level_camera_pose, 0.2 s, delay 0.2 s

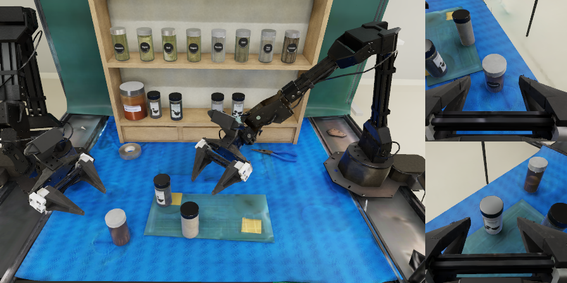R -9 474 474, -59 44 -68, -75 1 66, 61. L -265 481 424, 84 43 -34, -37 0 -93, 61. Camera 603, 1 59 81, 100 -2 0
R498619369441544432425501566061 L434620356584543466463500407061

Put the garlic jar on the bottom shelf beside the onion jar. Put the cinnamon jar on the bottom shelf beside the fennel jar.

R492626360441544432424500566062 L444627352584542467464500407062
